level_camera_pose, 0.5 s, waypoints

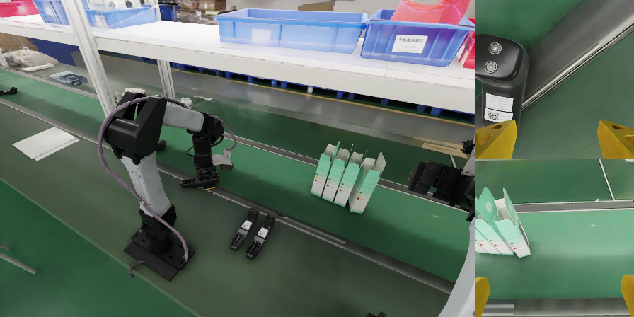R 432 330 339, 39 55 74, 88 2 -48, 94. L -113 577 620, 2 100 -1, 35 -2 -94, 57. Camera 636, 0 61 80, 100 0 0
R608582335539555574588502452094 L472644405502600499535498406057

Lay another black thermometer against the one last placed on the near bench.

L463647416500600500510500400058
